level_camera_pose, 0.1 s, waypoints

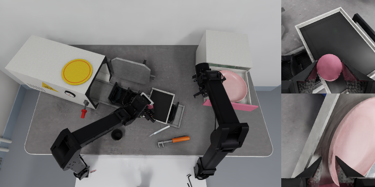R 379 812 391, 52 84 16, 78 -55 31, 21. L 48 859 321, 52 71 46, 67 0 -75, 39. Camera 982, 0 91 42, 100 0 0
R595703348552584516578445531021 L512715330552571546567500425039

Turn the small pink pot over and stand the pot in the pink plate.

R590688346553583515578445531023 L506703326551572546567500426032
